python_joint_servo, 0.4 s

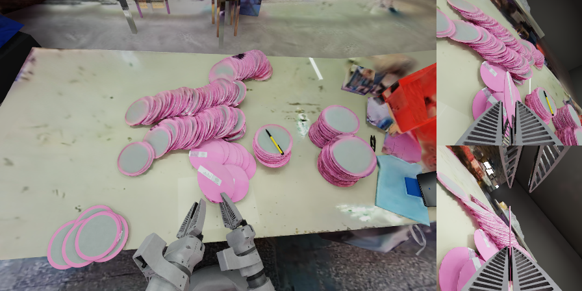R joints -43 -41 -53 -103 -14 -19 -34, 628 -82 140, 97 24 -1, 14 -54 83, 3. L joints 53 -20 5 -129 -62 60 54, 599 0 220, 79 -33 -51, 15 -71 69, 21. Base. Camera 521 -37 777, 44 -8 -89, -14 -99 2
right.servo_j([-0.746, -0.713, -0.931, -1.799, -0.252, -0.339, -0.597])
right.gripper.move(0.003)
left.servo_j([0.923, -0.356, 0.079, -2.248, -1.082, 1.051, 0.935])
left.gripper.move(0.021)
base.move(0.000, 0.000, 0.000)

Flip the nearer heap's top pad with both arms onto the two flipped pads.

right.servo_j([-0.744, -0.626, -0.887, -1.710, -0.160, -0.136, -0.616])
right.gripper.move(0.000)
left.servo_j([0.918, -0.317, 0.092, -2.243, -1.110, 1.015, 0.949])
left.gripper.move(0.022)
